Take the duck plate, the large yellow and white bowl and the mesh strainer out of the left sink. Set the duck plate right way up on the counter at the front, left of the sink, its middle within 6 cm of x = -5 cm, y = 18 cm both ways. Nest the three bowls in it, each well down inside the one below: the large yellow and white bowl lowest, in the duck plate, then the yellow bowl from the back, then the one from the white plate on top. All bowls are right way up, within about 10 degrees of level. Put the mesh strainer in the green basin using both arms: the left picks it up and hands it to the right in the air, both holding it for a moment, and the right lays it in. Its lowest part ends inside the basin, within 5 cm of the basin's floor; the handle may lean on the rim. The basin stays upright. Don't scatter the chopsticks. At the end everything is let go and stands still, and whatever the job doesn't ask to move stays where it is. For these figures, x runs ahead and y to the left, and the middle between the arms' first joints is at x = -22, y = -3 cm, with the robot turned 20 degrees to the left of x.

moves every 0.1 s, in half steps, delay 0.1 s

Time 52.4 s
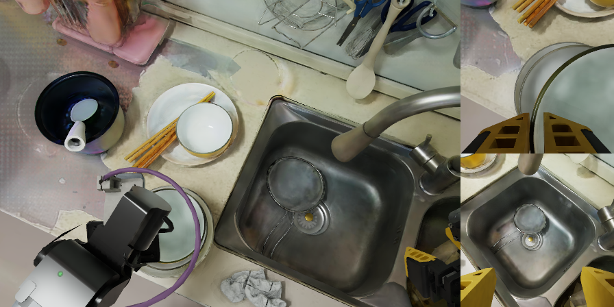C570 R575649269471570566592500540063 L461668278492589546600506505007

L501490506
L501490504
L501492504
L503492503
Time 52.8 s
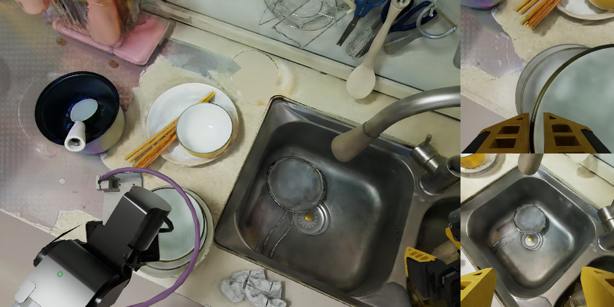C570 R575649269471570566592500540063 L461667279491588547600507506007

L503492503
L503494503
L502496502
hold
hold
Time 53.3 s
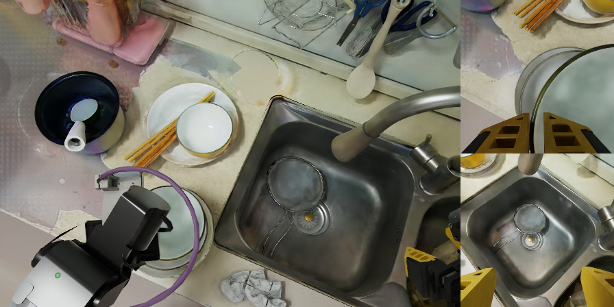C570 R575649269471570566592500540063 L461666279492587548600506506007

hold
L496520499
L492538500498498500494
L490556500
L491566496495500503494
L495560495494502501494
L499548496
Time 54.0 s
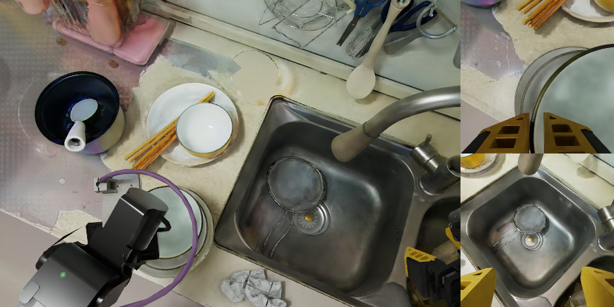C570 R575649269471570566592500540063 L460672279491587548599506509007

L500542498
L501542496496504501494
L501542494494504501494
L500538492494504501494
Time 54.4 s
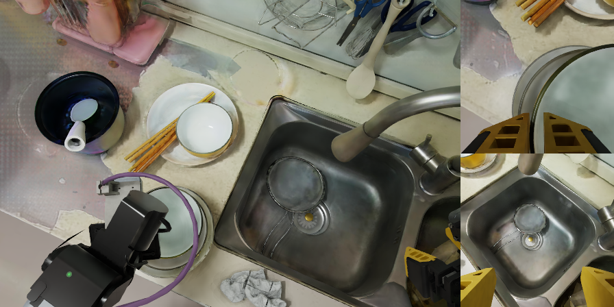C570 R575649269471570566592500540063 L460675280491587549599505510007

L500538492494504501494
L500538490494504501494
L500536490492504502494
L500532490492504502494
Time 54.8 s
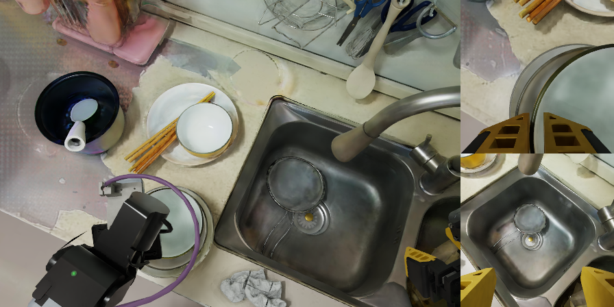C570 R575649269471570566592500540063 L460678280491587549599505510007

L500526490494504501494
L499526488492504502494
L499528486492504502494
L499528486492504502494
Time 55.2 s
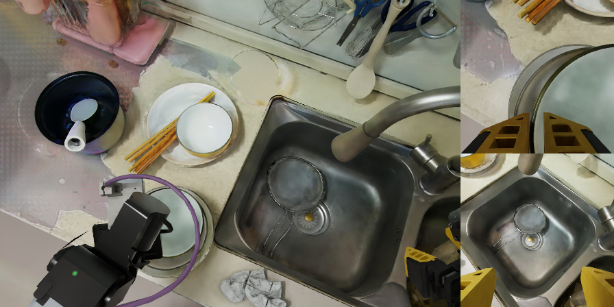C570 R575649269471570566592500540063 L460678281491587549599505510007

L499522488492504502494
L501512494496504501494
L502504498
L502504498
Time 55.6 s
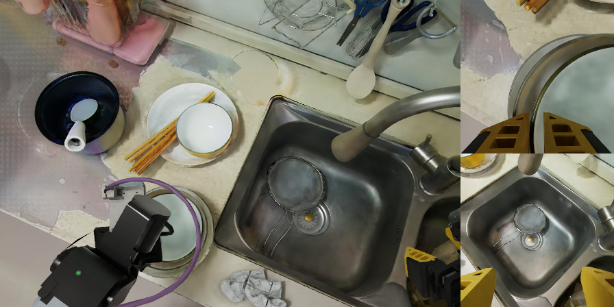C570 R575649269471570566592500540063 L460681279491588547599506509007

hold
hold
L500498500500500500514
L500498500500500500508
